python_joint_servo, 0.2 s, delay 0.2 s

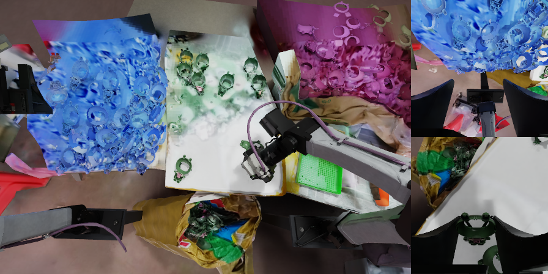R joints 36 101 63 -51 -50 -92, 182 -135 72, -44 62 -65, 79 61 4, 57. L joints 11 86 110 -88 4 9, 276 448 311, 44 1 -90, 2 -100 0, 87. Camera 74 11 705, 34 1 -94, 3 -100 0
right.servo_j([0.636, 1.760, 1.098, -0.893, -0.865, -1.600])
right.gripper.move(0.057)
left.servo_j([0.194, 1.507, 1.924, -1.532, 0.078, 0.154])
left.gripper.move(0.087)

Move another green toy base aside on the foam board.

right.servo_j([0.636, 1.789, 1.076, -0.896, -0.872, -1.600])
right.gripper.move(0.042)
